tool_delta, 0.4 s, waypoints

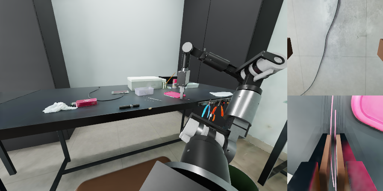R 247 190 604, 0 100 0, 54 0 84, 4. L -611 294 -198, -25 96 13, 94 21 26, 74. Base. Head -56 17. Camera 208, 0 29 96, 100 0 0

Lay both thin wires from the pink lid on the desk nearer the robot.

R500500504500500500515 L500500500 E501500
